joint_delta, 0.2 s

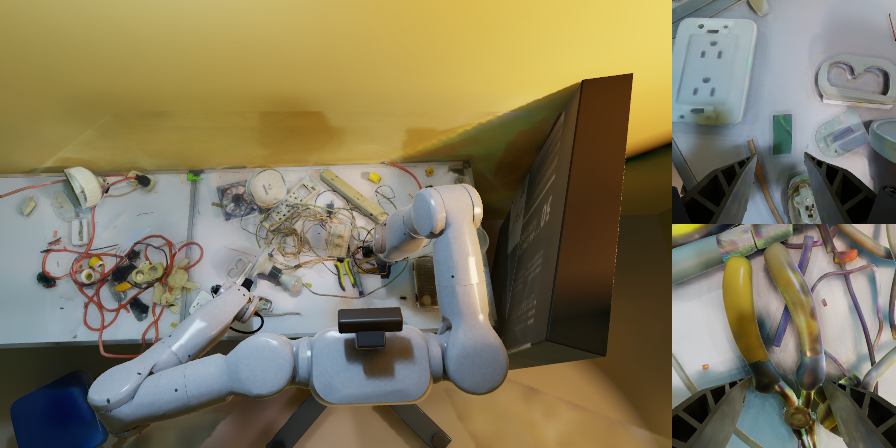R joints -162 95 104 -104 105 13 1, 298 -93 17, -1 0 -100, 100 -10 0, 51. L joints -2 14 49 -135 -135 -17 62, 179 360 68, 13 22 -97, 87 -50 0, 35. Camera 7 51 1341, 31 0 -95, -3 -100 -2

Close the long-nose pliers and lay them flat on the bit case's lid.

R545494509468504507512460 L500500500500500500500501
